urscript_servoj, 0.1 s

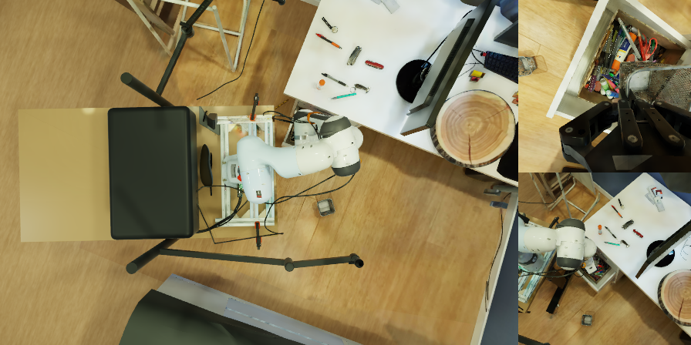R joints 10 63 14 -139 17 206 -6, 312 163 -149, 2 10 -99, -12 99 10, 6. Camera 49 -12 1982, -2 0 -100, 100 -3 -2
servoj([0.1663, 1.1074, 0.2477, -2.4271, 0.2914, 3.5893, -0.0998])
rq_move(238)

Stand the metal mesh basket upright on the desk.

servoj([0.1498, 0.8674, 0.2772, -2.6024, 0.3262, 3.4887, -0.0838])
rq_move(254)
